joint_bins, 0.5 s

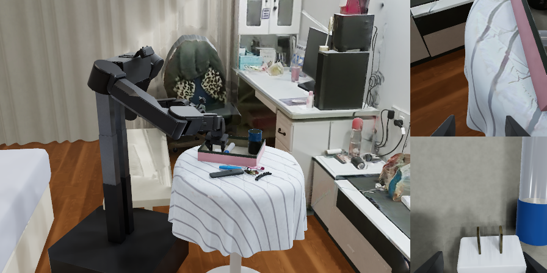R joints -64 5 93 -71 -62 21 65, 410 97 31, -1 20 -98, 100 2 -1, 54. L joints -32 -17 22 126 26 -6 -38, 274 342 92, 87 2 -50, 2 -100 -1, 35. Camera 993 -1662 788, -32 88 -34, 94 34 0

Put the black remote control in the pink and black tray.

126 155 108 89 119 66 146 138 128 128 128 128 128 128 128 89
